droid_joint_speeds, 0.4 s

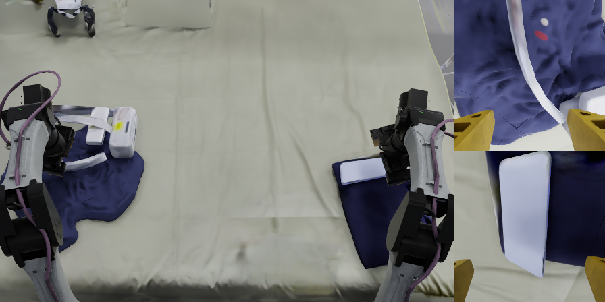R joints -12 119 111 -68 -2 65, 449 -394 152, 24 -1 -97, -94 -24 -23, 87. L joints 15 116 105 -65 2 -69, 432 418 147, 24 4 -97, 96 -12 24, 56. Camera -180 6 1119, 55 0 -83, 3 -100 2

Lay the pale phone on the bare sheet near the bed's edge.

[0.10, 0.54, 0.93, -0.49, 0.11, 0.13, 0.00, -0.05, 0.65, 1.09, -0.62, 0.06, -0.61, 0.40]
